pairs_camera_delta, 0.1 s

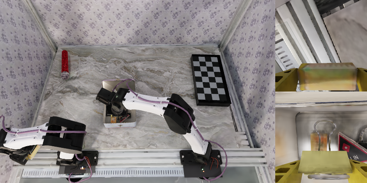R -114 116 964, -18 34 92, 98 5 18, 51. L -497 277 853, -15 41 90, 38 -81 44, 67. Camera 952, -1 -51 -86

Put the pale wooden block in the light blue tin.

R: position x=-5 y=+13 z=+17 rotation rx=+0.1 ry=-0.6 rz=+0.4 grip=-7 | L: position x=+3 y=-32 z=+8 rotation rx=+0.5 ry=+1.7 rz=+1.8 grip=-6
